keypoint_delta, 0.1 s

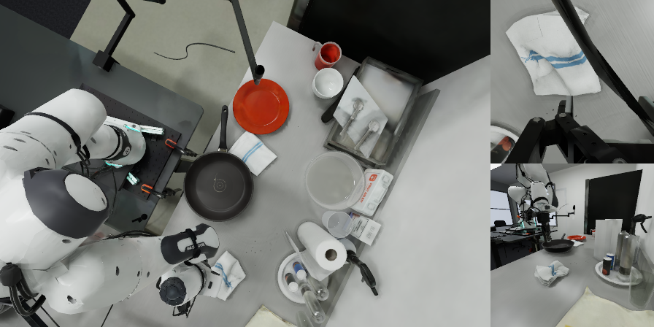R -137 920 -371, 13 97 -21, -46 24 86, 70. Camera 1080, 0 100 4, 100 0 0

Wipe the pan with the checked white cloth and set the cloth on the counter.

R500513483508495495496502498
